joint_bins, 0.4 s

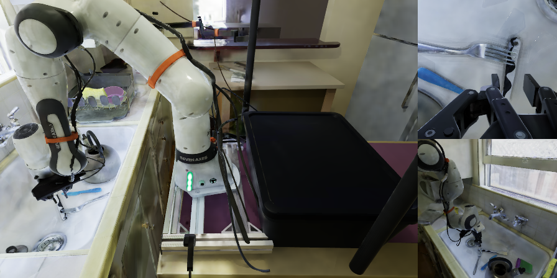R joints 9 45 -13 -127 -26 178 75, 525 -39 -82, 11 -16 -98, 75 66 -3, 35. Camera -44 633 616, -1 -84 -54, -100 1 0

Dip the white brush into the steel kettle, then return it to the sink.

126 147 127 145 132 133 130 103
